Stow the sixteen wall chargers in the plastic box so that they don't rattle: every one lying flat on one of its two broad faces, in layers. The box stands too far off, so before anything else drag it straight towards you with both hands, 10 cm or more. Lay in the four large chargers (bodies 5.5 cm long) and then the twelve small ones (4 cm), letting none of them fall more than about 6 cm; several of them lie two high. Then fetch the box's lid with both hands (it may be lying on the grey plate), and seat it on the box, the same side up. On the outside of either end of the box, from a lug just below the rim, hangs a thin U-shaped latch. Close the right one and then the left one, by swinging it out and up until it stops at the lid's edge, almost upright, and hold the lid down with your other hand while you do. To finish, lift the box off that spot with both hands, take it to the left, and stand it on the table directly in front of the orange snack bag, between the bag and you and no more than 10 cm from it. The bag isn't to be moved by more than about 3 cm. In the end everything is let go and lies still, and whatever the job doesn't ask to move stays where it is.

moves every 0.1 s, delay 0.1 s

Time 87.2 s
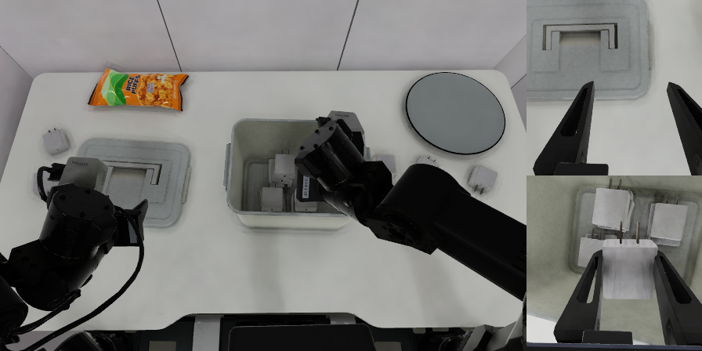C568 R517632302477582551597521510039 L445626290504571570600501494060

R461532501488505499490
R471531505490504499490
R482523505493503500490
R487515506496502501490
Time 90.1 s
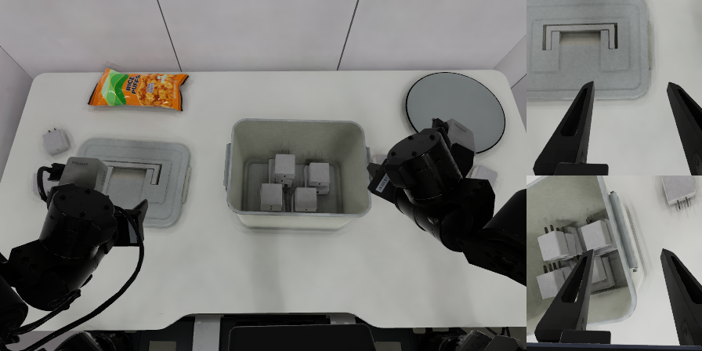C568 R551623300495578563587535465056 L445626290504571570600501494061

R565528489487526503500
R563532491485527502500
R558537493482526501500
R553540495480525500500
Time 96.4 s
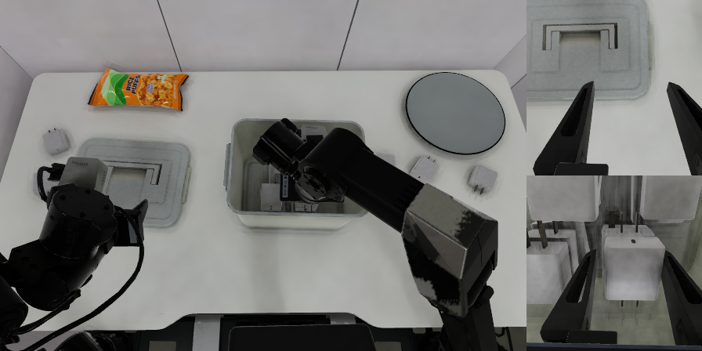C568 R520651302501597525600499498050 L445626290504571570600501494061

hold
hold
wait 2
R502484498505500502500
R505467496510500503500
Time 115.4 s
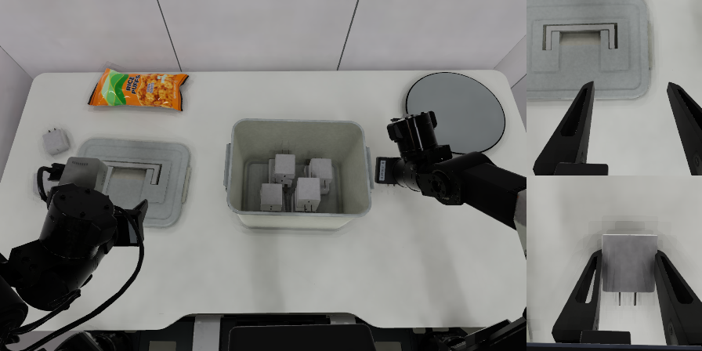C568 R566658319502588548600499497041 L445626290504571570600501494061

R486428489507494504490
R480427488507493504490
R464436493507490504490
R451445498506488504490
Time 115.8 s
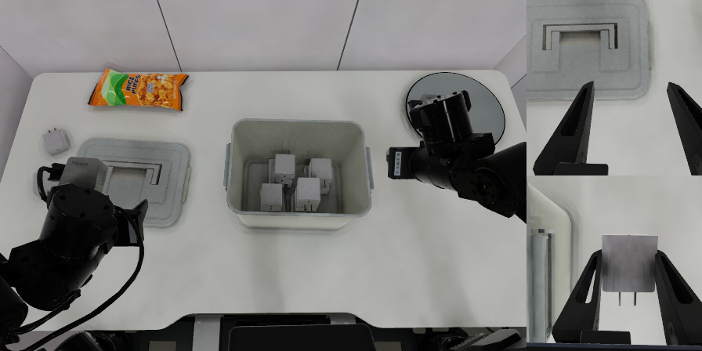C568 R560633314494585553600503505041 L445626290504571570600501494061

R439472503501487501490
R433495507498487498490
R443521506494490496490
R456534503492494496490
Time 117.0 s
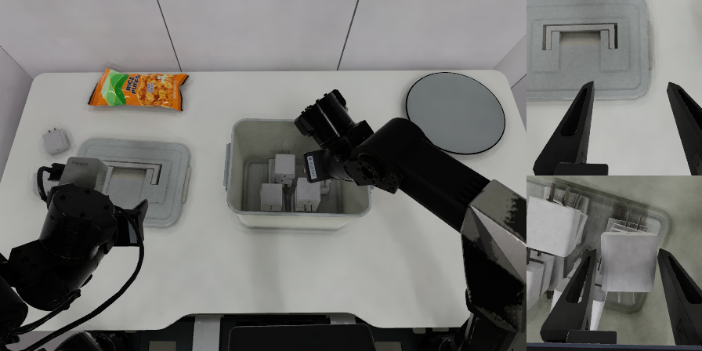C568 R527642315490591541597500524050 L445626290504571570600501494061

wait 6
R502487497500501499500 L489491498499499499500
R503475494501501499500 L477483496498497499500
R509461489505502500500 L456489504498490498500
R516454483507503500500 L442501512497484498500
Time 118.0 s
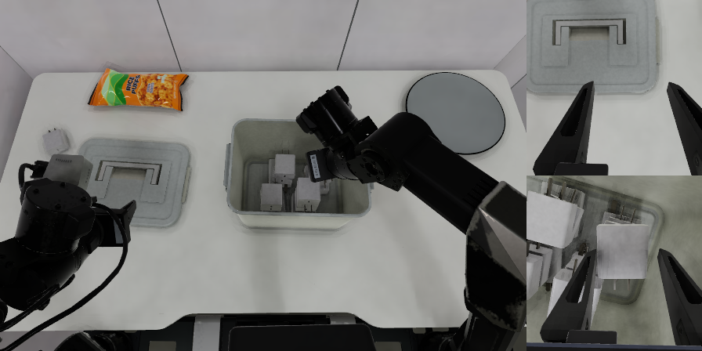C568 R529638313492591541597498523050 L439623289503573568600500496061

R529458475510503501500 L434519519497481499500
R539466472513504502500 L437530523497482500500
R550483468511504502500 L438541524496484500500
R553494469510504503500 L441543525496487500500
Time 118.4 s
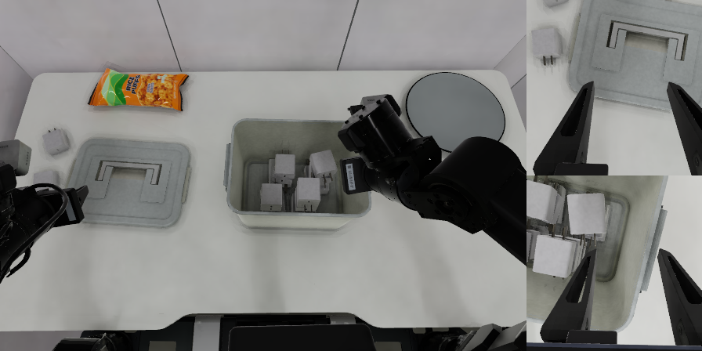C568 R541624304493584554598496518050 L416629296491574567599498516061

R553502474509504502508 L443544523496488500500
R550505478508503501508 L447543522496489499500
R543505482507503501507 L455540518496491499500
R538505484505503502500 L461536516496492499500
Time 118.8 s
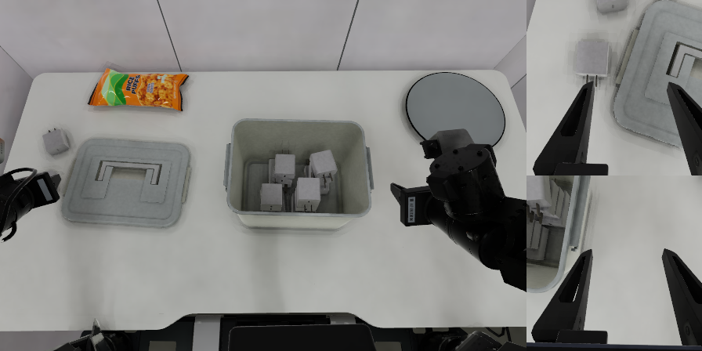C568 R561624296493576565599497514058 L394643305481575564595499530061

R530504488505502503500 L471531513497493499500
R527503491506503503500 L478528511497494499500
R516502495504502502500 L489519505497496499500
R507501497 L495510501
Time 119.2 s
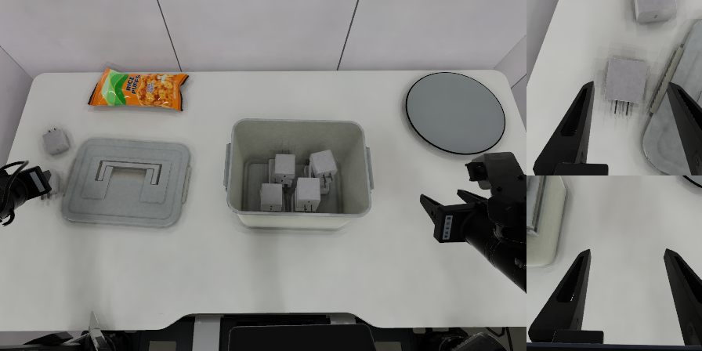C568 R572625292492571570599500511060 L384652310476576560593499538061

L499504500
hold
hold
L499512503500506501500
L498523506501512501500
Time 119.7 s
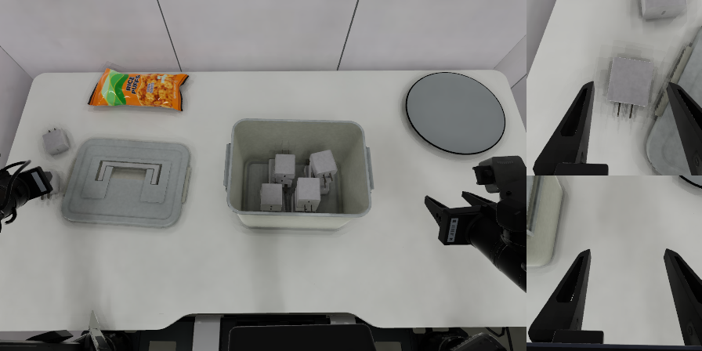C568 R573625291492570571599500510060 L383654310476576560593500537061

L499529504499511499500
L499528503497508499500
L499517503498505499464
L500508500499502499464
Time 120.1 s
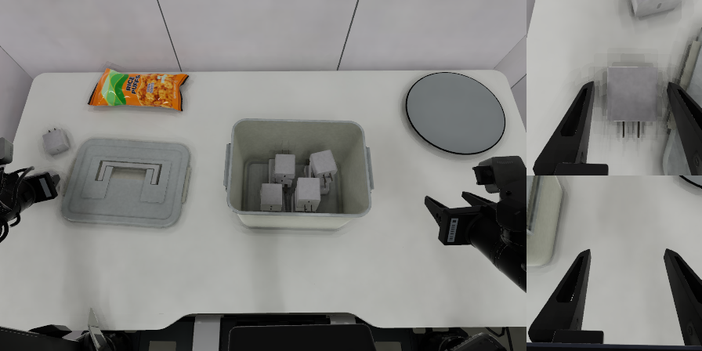C568 R573625291492571570599500510060 L383662313484576563597500524054

L500503499500500500477
L501502499500500500485
L501501499499501500485
L501501499499501500485
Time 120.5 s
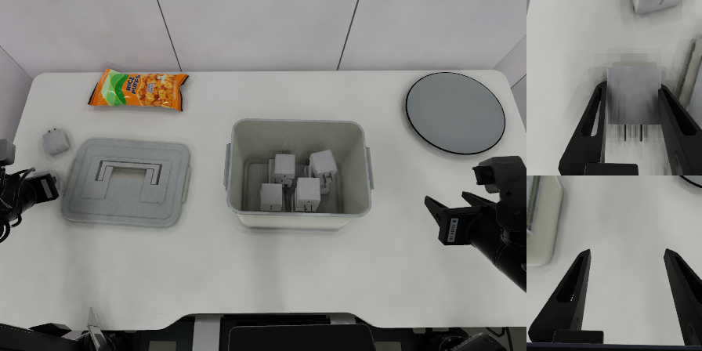C568 R573625291492571570599500510060 L382663313485576563597500524040

hold
hold
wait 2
L511490497500501499490
L521479494499503499490
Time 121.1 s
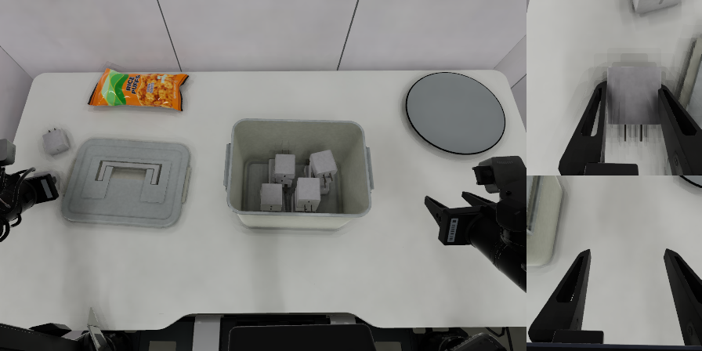C568 R573625291492571570599500510060 L383663312485577562597500523040

L540467494500506499490
L552457498503508501490
L563454500504510501490
L567454501504510501490
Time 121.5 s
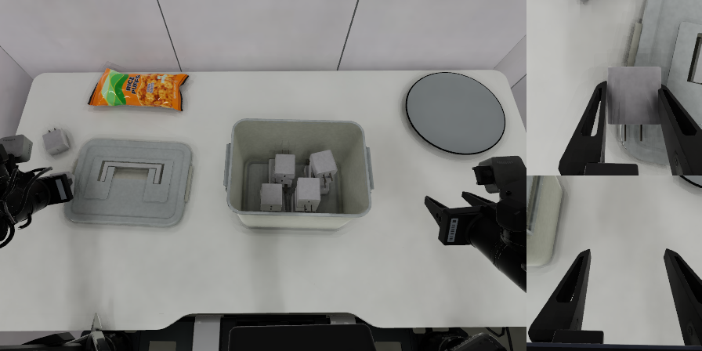C568 R573625291492571570599500510060 L399654309491580560599499517040

L570457502504510500490
L571459503504511500490
L572463503503512500490
L573465503502511499490
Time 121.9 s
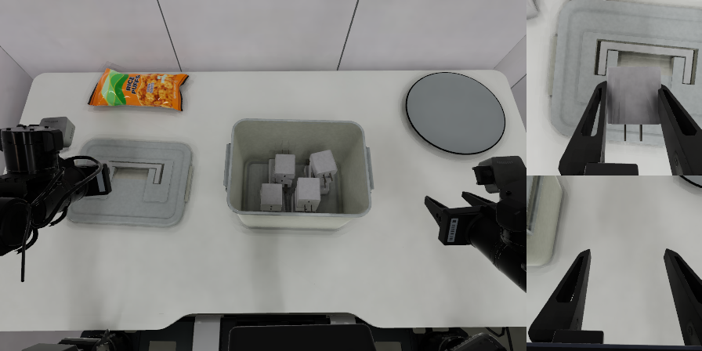C568 R573625291492571570599500510060 L424640310497579562600499506040

L575469504502511499490
L576473504501511500490
L577479503500511500490
L578482504500511500490
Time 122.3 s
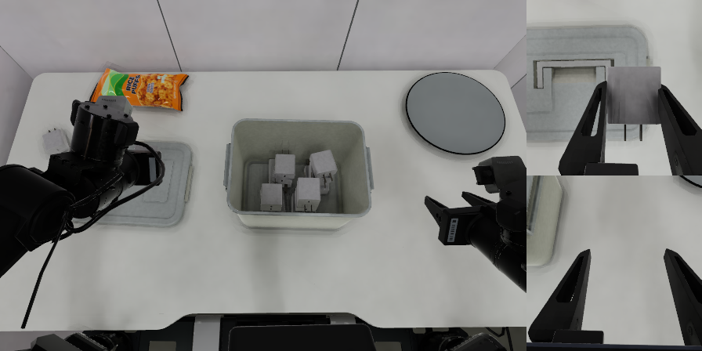C568 R573625291492571570599500510060 L452627311505577563600499493040

L578489503500510500490
L580494503500510500490
L580505502500510501490
L579513502500509501490
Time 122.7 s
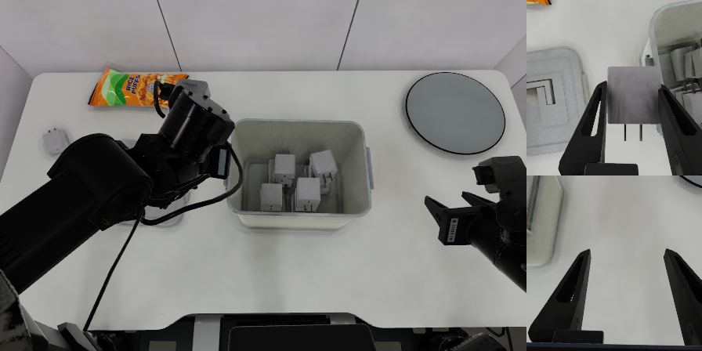C568 R573625291492571570599500510060 L480621313514577563598498481040

L569528502499507502490
L559537504500505502490
L541542506
L528541507
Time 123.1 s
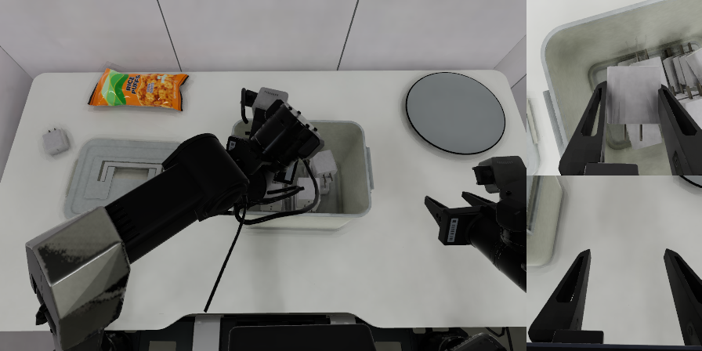C568 R573625291492571570599500511060 L504630315518577562596499472040

L514534506500499501490
L508525506
L504513503500499500514
L502504501500499500511
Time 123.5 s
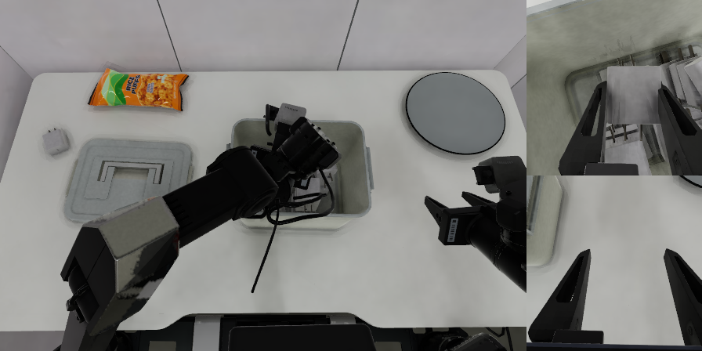C568 R573625291492571570599500511060 L510642317517577562596501473041

L501500500500499500508
hold
hold
hold
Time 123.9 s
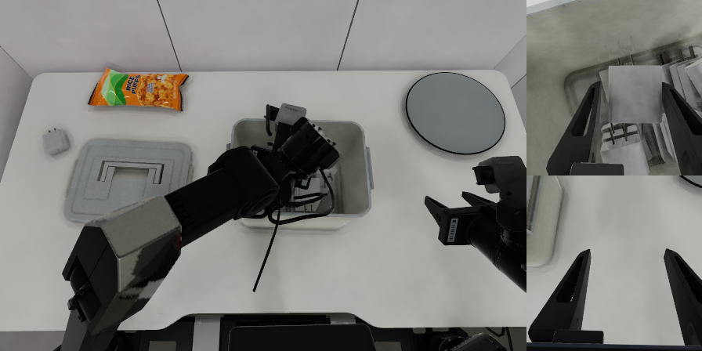C568 R573625291492571570599500511060 L510642317517577562596501473050

hold
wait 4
L497486496501501499500
L493471492
L477458493
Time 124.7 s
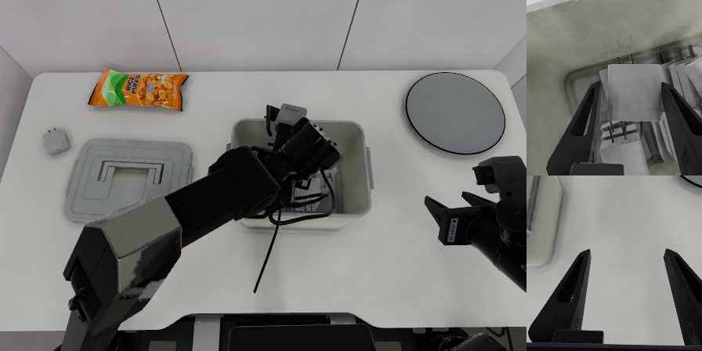C568 R573625291492571570599500511060 L509641316516577561596501473050

L463448497
L443460504500498498500
L432472511500496497500
L425488513498495499500
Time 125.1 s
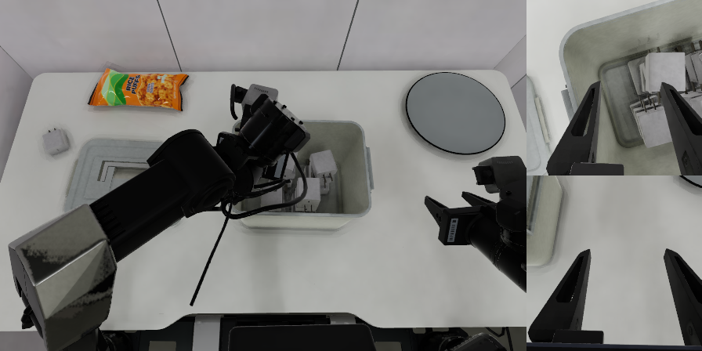C568 R573625291492571570599500511060 L495627316517578561596500473050

L424495513498495499500
L424501513498494499500
L425505513498493499500
L426508513498493499507
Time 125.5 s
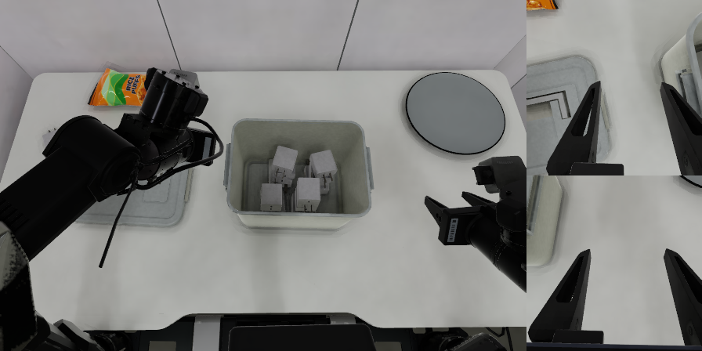C568 R573625291492571570599500511060 L467628320514580558597499477050

L426511513498493500507
L426514512498493500508
L427515512497492500505
L427517512496492500500
